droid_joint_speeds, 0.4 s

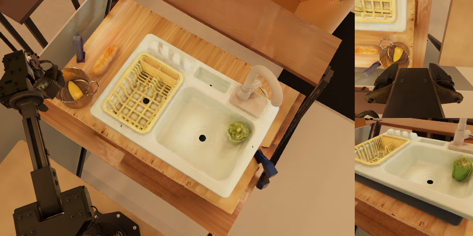R joints 54 5 -4 -1 87 139, 198 262 180, 1 2 -100, -100 -7 -1, 55. Camera 126 -110 854, 25 17 -95, 55 -83 0

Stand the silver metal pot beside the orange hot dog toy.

[0.04, -0.09, 0.07, 0.01, 0.02, 0.04, 0.00]
